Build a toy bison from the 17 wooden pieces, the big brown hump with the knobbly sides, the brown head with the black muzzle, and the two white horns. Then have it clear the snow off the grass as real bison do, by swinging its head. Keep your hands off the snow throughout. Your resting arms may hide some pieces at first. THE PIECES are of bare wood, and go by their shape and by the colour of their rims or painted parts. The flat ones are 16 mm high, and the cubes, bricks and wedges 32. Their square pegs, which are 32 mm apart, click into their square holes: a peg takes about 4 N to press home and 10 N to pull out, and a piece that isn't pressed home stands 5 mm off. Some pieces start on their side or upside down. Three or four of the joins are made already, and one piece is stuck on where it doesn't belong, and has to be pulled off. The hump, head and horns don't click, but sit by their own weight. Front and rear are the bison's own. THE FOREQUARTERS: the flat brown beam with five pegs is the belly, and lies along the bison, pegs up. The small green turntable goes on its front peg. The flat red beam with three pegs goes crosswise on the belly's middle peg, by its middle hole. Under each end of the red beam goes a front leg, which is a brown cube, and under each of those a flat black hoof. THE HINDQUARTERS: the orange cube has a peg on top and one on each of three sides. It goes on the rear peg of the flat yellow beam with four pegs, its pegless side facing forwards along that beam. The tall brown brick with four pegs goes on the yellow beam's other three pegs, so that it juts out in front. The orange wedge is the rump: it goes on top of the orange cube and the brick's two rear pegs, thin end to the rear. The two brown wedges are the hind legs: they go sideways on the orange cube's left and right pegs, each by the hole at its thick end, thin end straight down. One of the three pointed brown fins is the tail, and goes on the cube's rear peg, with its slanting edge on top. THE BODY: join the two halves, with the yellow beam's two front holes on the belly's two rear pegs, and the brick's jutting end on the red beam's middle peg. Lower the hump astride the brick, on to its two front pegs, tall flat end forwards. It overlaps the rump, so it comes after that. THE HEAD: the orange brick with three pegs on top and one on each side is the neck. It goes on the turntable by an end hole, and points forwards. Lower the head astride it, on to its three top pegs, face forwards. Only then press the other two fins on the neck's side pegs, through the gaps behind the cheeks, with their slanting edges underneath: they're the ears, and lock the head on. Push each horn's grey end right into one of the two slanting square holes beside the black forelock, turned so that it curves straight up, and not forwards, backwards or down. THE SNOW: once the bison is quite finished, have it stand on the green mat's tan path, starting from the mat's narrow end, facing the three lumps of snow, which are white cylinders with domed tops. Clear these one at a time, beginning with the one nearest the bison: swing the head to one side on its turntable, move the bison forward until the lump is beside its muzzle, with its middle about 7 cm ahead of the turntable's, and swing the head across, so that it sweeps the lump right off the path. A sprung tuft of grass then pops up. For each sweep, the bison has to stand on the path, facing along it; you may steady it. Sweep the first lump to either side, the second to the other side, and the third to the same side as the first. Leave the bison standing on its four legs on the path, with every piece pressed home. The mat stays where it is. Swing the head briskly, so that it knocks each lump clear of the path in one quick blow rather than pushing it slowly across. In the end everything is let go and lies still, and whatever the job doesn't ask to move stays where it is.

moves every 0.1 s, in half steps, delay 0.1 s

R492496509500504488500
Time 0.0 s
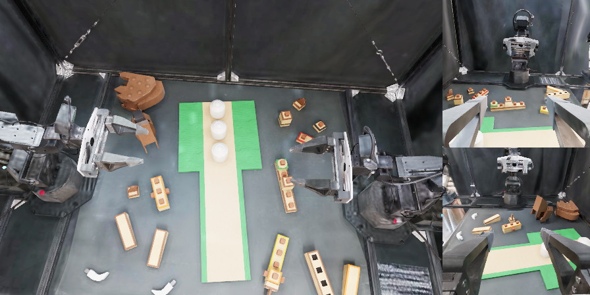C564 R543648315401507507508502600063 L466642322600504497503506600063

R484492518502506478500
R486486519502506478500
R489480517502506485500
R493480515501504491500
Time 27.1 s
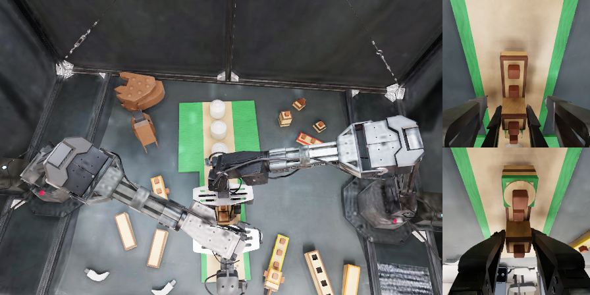C564 R509706296502596473600499504031 L509704285498595530600500509063

L501492498
L501492498
L502492501
L501494498
L501492498
L501494498
L501492498
L501492498
L501492498
L501492498
R500506500 L500510504
R500512500 L500526507
R502518501 L501532510
R504522498 L501530513
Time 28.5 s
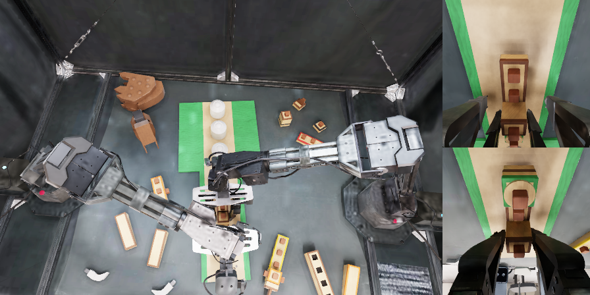C564 R509706296502596473600499504031 L509706285498596529600500508063

R507526500 L502530515
R510524499 L501520513
R511524497501498494490 L501520510
R513524499501498494490 L501520510
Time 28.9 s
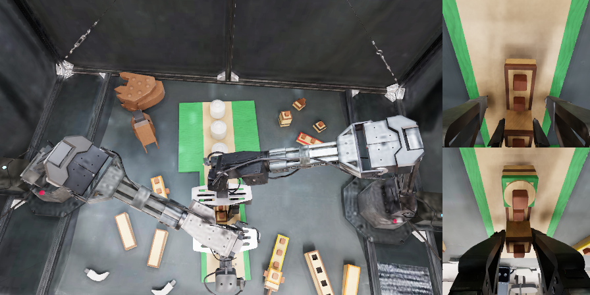C564 R508706297499596473600502504031 L509710286499596529600499508063

R513524499500500493490 L500524512
R512524500500500493490 L499526513
R513524501500500493490 L499528513
R513522501500500493490 L498526511
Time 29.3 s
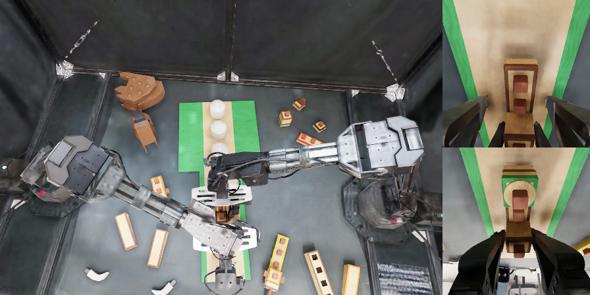C564 R508706296499596473600502504031 L509712286499596528600498508063

R512522500500500493490 L497522508
R512522500500500493490 L497520508
R512522500500500493490 L499518506
R512520500500500493490 L497518508
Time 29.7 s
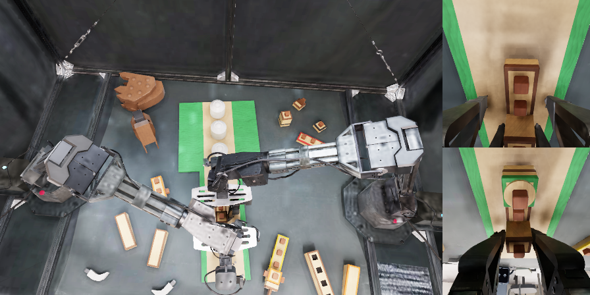C564 R508706296500596473600502504031 L509713287500596528600498508063

R512520500 L497518508
R510522499 L497518508
R509522501 L497518508
R509522501 L497518508
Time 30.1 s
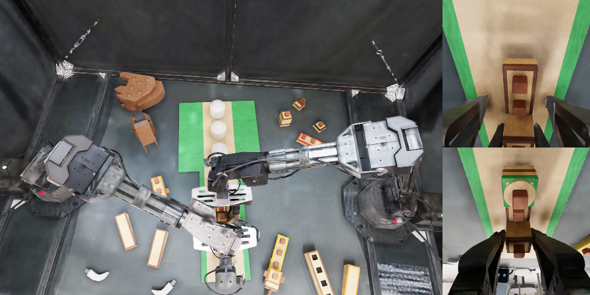C564 R508706296500596473600501504031 L509713287500596528600498508063

R509520501 L497514505
R509520501 L499508502
R509520501 L500504500
R509520501
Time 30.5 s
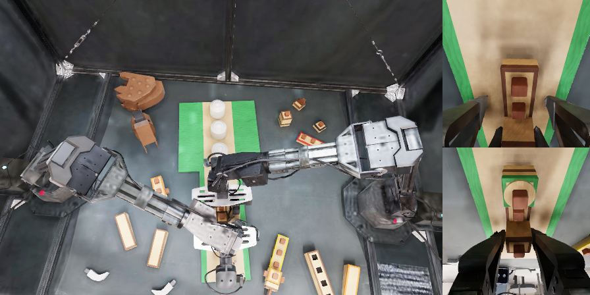C564 R508707296501596473600501504031 L509714288499596529600499508063

R509516501
R507510500
R504506500
R504506500
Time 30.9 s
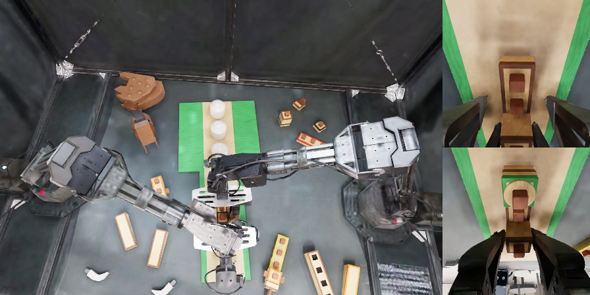C564 R509708296502596473600499505031 L509715288498596529600499508063

R504506500
R504504500
R504506500
R504504500
R504504500
R504506500
R504504500
R504504500
R504504500
R504504500
R504504500 L500502500502500501460
R504504500 L500504500502500501460
R504504500 L500502500500500500460
R504504500 L501498498500500500470
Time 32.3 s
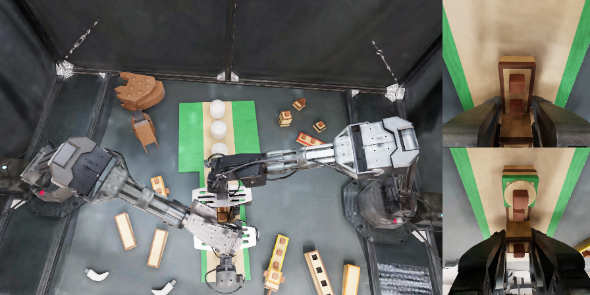C564 R509708296502596473600499504031 L509716288498595530600500508031

R504504500 L501498498500500500471
R504504500 L501500498500500500471
R504504500
R504504500
L501498498
hold
R504504500
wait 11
R494488491495502504490 L488522493496498507490
R486472484491504506490 L476546485493496512490
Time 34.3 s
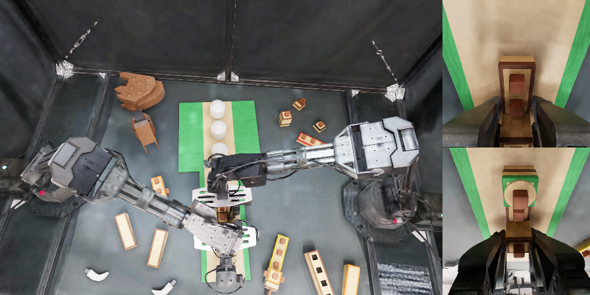C564 R509708296502596473600499504031 L509716288498595530600499509031

R480460476488506511490 L468560480489496517490
R475448468487506513490 L462572474490496520490
R475450468488504511490 L463570477491496518490
R479452470491504511490 L463568477494498517490
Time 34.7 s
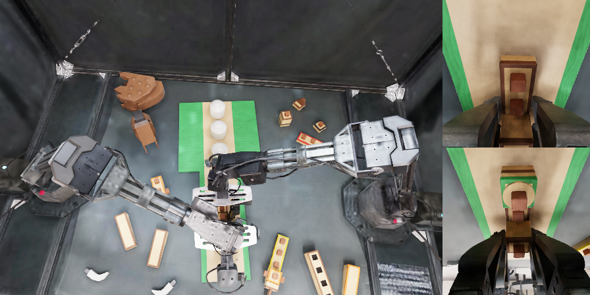C564 R509708296501596471600499503031 L509716288497596527599500510031

R478452472493502512490 L463566479496498518490
R476452474493504512490 L463566479497500517490
R479458477494502510490 L472552488499502513490
R483464482496502510490 L479538492502502508490
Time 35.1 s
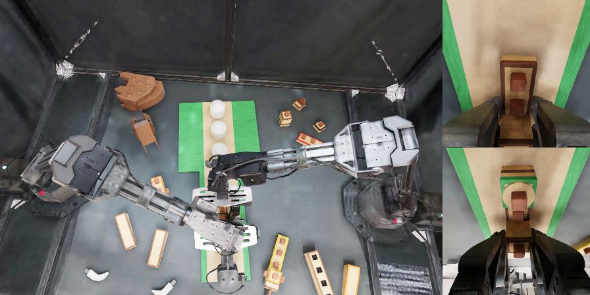C564 R509708295501595470600499502031 L509716287496597526599501511031

R485466483496500510490 L484530495503502507490
R485470486497500508490 L488522497504504505490
R485470486497500508490 L489518498505504503490
R487472487497500508490 L491518499505504503490
R487472487497500508490 L493512500
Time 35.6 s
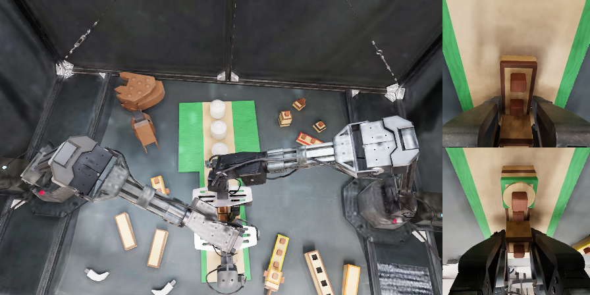C564 R509708295501595470600499502031 L509716287497596527599500510031

R487472487497500508490 L496508502503504502490
R485472486499500509490 L498504503504502500490
R487472487497500508490 L500500504504504500490
R486472489497500508490 L501498506
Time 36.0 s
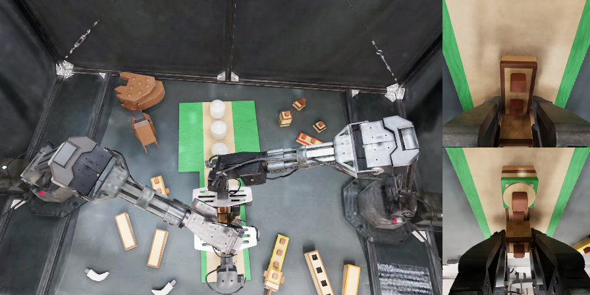C564 R509708295501595470600499502031 L509716287498596528600500510031

R486472489497500508490 L501498506
R486472489499500509490 L501500506
R486474489500500507490 L501500506
R487472490500500507490 L501498506
R489474488499500506490 L502498504
R487472487497500508490 L502498504
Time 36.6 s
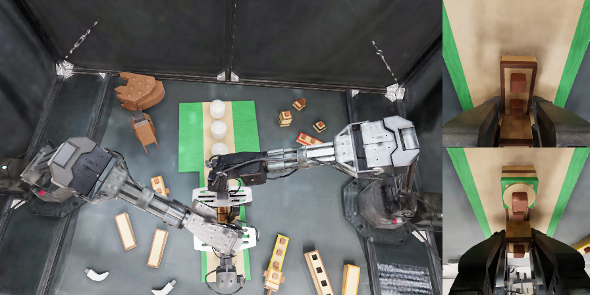C564 R509708295501595470600499502031 L509715287498596528600500509031

R486472489497500508490 L502500504
R487472487497500508490 L503498507
R486474489499500509490 L501500506
R487472487497500508490 L501500506
R489474488499500506490 L504500505
R489474488499500506490 L504500505
R487472487497500508490 L501500506
R487474490499498506490 L488526497499500506490
R487476490499500506490 L474550489494498513490
R489478491499500506490 L473550490494498513490
R479460480494502510490 L466566483494498517490
R470444469489504514490 L458580481492496521490
R471450470489504514490 L459578479492498521490
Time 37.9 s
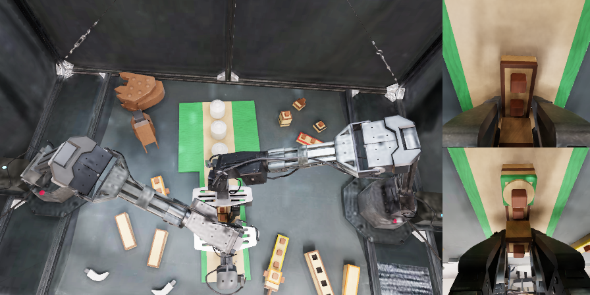C564 R509707295501595469600499501031 L509716287497596527599500510031

R473454471492502514490 L458576481494498520490
R473454471496500514490 L460576482496500518490
R473458471496500514490 L460576482496500518490
R477464476497498512490 L470558488500502514490
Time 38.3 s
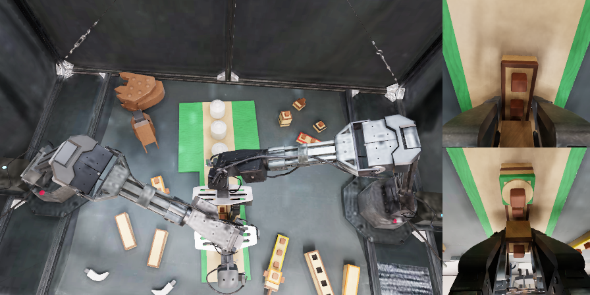C564 R509707295501594467600499500031 L509716287496597525599501511031

R481470481500498512490 L476542492503502511490
R485476483501496510490 L482534496505504508490
R486480484502496508490 L487524499506504506490
R487482487503496507490 L490520501507504504490
R489484488503496507490 L490520501504504505490
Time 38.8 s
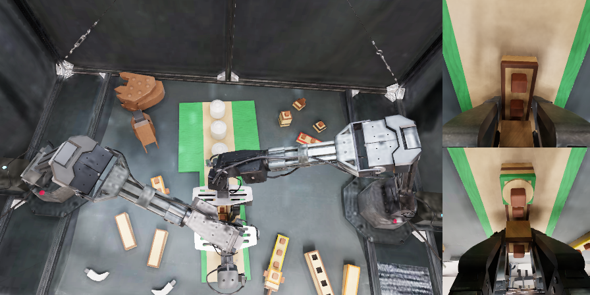C564 R509707295501595468600499501031 L509716287497596526599500511031

R489482488500498507490 L493514500505504503490
R489482488499500506490 L496508502503504502490
R486480489499498506490 L497506505504504500490
R486480489499498506490 L499502506504504500490
